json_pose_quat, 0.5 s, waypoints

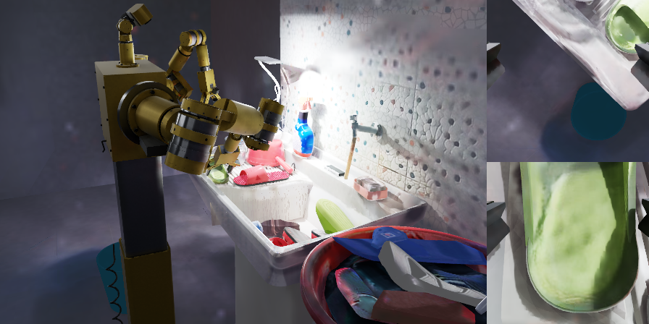R 317 269 192, 1 71 -71, 100 -2 -1, 87. L 384 518 367, 11 -10 -99, -71 -70 -1, 88. Camera -240 -1392 881, 35 87 -34, 93 -38 0
{"right": {"position": [0.317, 0.269, 0.192], "rotation": [0.269, -0.662, -0.645, -0.272], "gripper": 0.087}, "left": {"position": [0.384, 0.518, 0.367], "rotation": [0.025, 0.920, -0.385, 0.068], "gripper": 0.088}}

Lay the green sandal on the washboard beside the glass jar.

{"right": {"position": [0.350, 0.157, 0.300], "rotation": [0.221, -0.725, -0.597, -0.265], "gripper": 0.088}, "left": {"position": [0.384, 0.516, 0.369], "rotation": [0.026, 0.919, -0.386, 0.071], "gripper": 0.090}}
